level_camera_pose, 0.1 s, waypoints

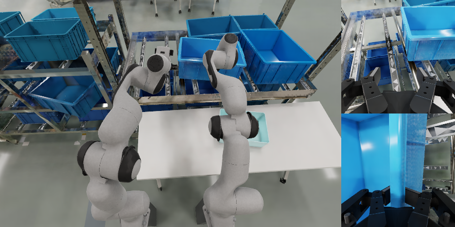R 295 893 973, -1 91 41, -10 41 -91, 2. L -41 750 806, 11 70 70, 99 1 -16, 63. Camera 1182, -2 84 54, 100 3 0
R574723493499591541490541409002 L490687452511570570599501484063

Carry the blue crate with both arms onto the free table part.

R570722484500591541490541409000 L492692459512571569598501482063
